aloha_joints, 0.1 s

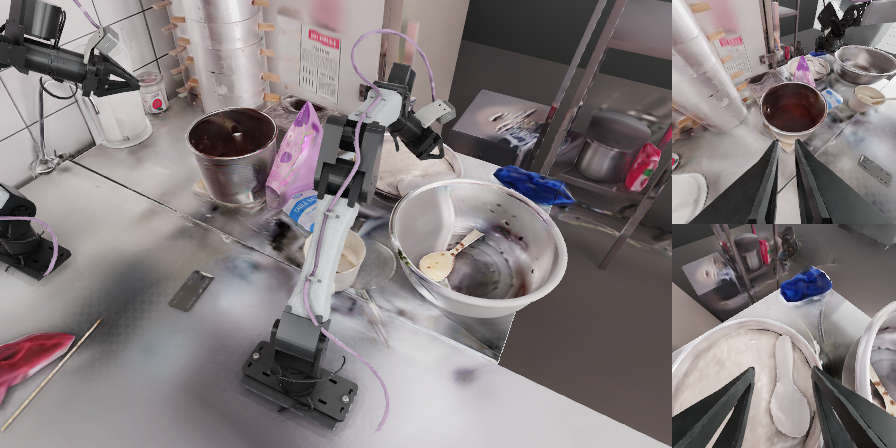R joints 6 139 128 -44 34 37, 601 -373 144, 53 -51 -68, -68 -73 2, 56. L joints -11 59 61 -35 27 16, 293 205 310, 65 -59 -48, -67 -74 1, 15. Camera -309 -545 783, 64 30 -71, 44 -90 2
[-0.184, 1.029, 1.068, -0.613, 0.479, 0.274, 0.17, 0.103, 2.427, 2.239, -0.771, 0.591, 0.646, 0.63]

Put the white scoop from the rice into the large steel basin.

[-0.184, 1.029, 1.068, -0.613, 0.479, 0.274, 0.16, 0.088, 2.461, 2.238, -0.737, 0.566, 0.636, 0.64]
